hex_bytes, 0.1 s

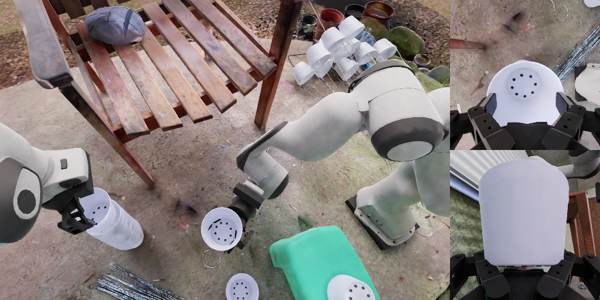R -21 690 101, -51 -49 -70, -82 2 58, 64. L -324 582 161, 6 100 -2, 36 -4 -93, 79. Camera 969, 0 88 48, 100 0 0

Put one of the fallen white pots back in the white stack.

8008008008008008003FF7F87FE84B800800800119
